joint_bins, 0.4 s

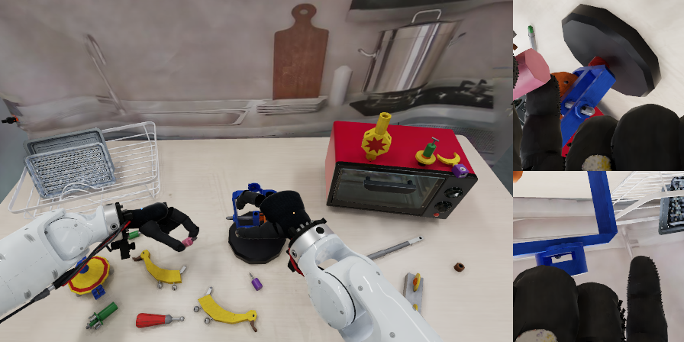R joints -94 -70 61 -112 -64 4 5, 422 31 213, 6 87 -48, -98 -3 -17, 39, tips -14 -129 196, -6 -183 192, -4 -127 90, 6 -125 86, 10 -127 69. L joints 55 -41 -33 -66 1 -46 -16, 421 163 130, -57 -71 -40, 82 -52 -25, 14, tips -17 147 187, -15 163 177, -11 134 94, -1 132 79, 10 126 67. Camera 95 -10 697, 69 2 -72, 0 -100 -3

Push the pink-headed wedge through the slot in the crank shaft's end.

129 126 128 133 132 123 121 130 127 129 128 127 127 129 128 128 128 128 128 128 128 128 128 129 139 131 106 71 176 95 0 128 128 128 128 128 128 128 128 128 128 128 128 128 128 128
